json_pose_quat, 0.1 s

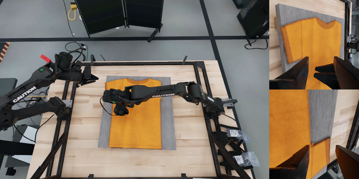R 45 134 132, 28 54 -79, 3 82 57, 34. L 127 232 216, 15 -77 -62, -4 -63 77, 33. Camera -258 13 926, 42 0 -91, -1 -100 -1
{"right": {"position": [0.045, 0.134, 0.132], "rotation": [0.131, 0.055, 0.945, 0.295], "gripper": 0.034}, "left": {"position": [0.127, 0.232, 0.216], "rotation": [0.428, 0.900, 0.014, 0.076], "gripper": 0.033}}

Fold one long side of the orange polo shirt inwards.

{"right": {"position": [0.044, 0.137, 0.130], "rotation": [0.132, 0.053, 0.945, 0.295]}, "left": {"gripper": 0.034}}
